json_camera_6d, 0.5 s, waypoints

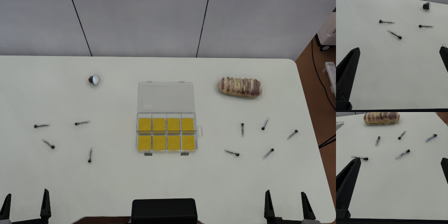R 318 227 732, 4 -87 49, 99 10 10, 97. L -370 224 714, -12 -85 51, 99 -15 -1, 97. Camera 850, 4 -43 -90
{"right": {"position": [0.318, 0.227, 0.732], "rotation": [0.132, -0.479, -0.868, 0.990, 0.098, 0.096], "gripper": 0.097}, "left": {"position": [-0.370, 0.224, 0.714], "rotation": [-0.088, -0.502, -0.860, 0.989, -0.148, -0.015], "gripper": 0.097}}

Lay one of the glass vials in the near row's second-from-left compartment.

{"right": {"position": [0.319, 0.207, 0.725], "rotation": [0.220, -0.683, -0.697, 0.975, 0.178, 0.133], "gripper": 0.070}, "left": {"position": [-0.369, 0.216, 0.707], "rotation": [-0.084, -0.592, -0.802, 0.989, -0.150, 0.007], "gripper": 0.070}}
